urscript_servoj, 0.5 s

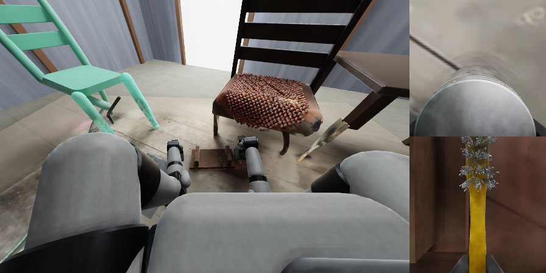R joints 11 -7 -2 -106 -25 76 -15, 513 -165 35, 37 1 -93, 2 -100 0, 9. L joints -6 -11 21 -68 -23 53 -12, 545 250 -41, 34 5 -94, 14 -99 0, 53. Torso joints 46. Base. Camera 61 60 683, 70 0 -72, 0 -100 0
servoj([0.1886, -0.1302, -0.0379, -1.8548, -0.4325, 1.3297, -0.2636]) # right
rq_move(229) # right
servoj([-0.1122, -0.1882, 0.3643, -1.1821, -0.4054, 0.9248, -0.2048]) # left
rq_move(105) # left
set_torso([0.046])
set_base([0.000, 0.000, 0.0000])

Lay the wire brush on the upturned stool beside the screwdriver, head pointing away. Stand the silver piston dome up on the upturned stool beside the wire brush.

servoj([0.1691, -0.3074, -0.0658, -1.7167, -0.4714, 1.3225, -0.1472]) # right
rq_move(255) # right
rq_move(222) # left
set_base([0.000, 0.000, -0.0001])
